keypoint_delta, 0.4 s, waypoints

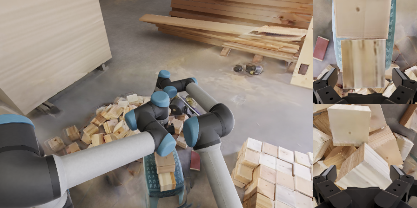R -27 883 853, -23 97 -7, 29 0 -96, 85. L 5 736 476, 0 100 -1, -99 0 -17, 84. Camera 1226, -2 71 71, 100 2 0

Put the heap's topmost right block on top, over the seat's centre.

R499502499499500504502499496 L486531607516507545520491452
